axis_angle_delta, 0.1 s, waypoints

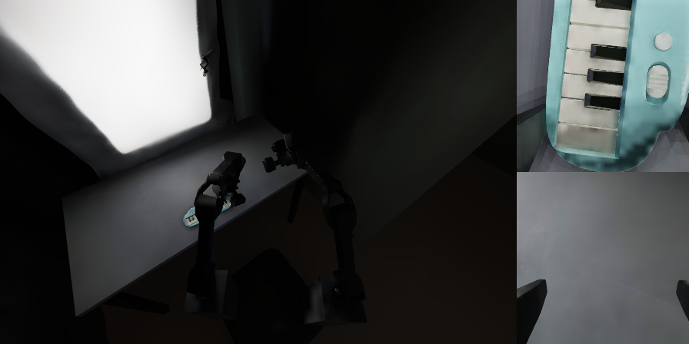R 539 7 131, 51 49 -71, 60 -79 -12, 86. L 378 225 19, -23 26 -94, 77 64 -1, 86. Camera -112 38 863, 62 4 -78, 5 -100 -1

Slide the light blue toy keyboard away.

right position: 0.2 -0.3 0.0; rotation: 0.22 -0.45 -0.86 0.6; gripper: 8.6
left position: -0.1 0.1 0.0; rotation: 0.39 -0.46 -0.80 0.2; gripper: 3.9
